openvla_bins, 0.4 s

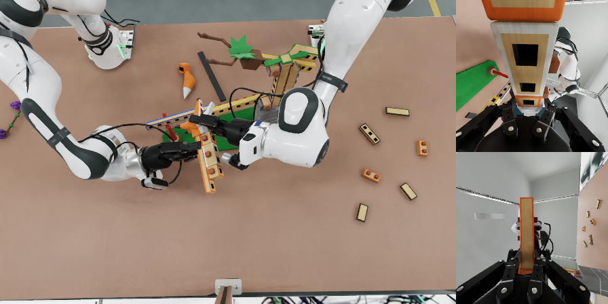R -78 -12 753, 91 -19 -36, 40 26 88, 31. L -85 -83 777, -86 -24 46, -40 -25 -88, 67. Camera 1046, -2 -34 -94

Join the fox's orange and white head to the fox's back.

128 128 128 128 128 128 0 152 135 115 128 128 128 190
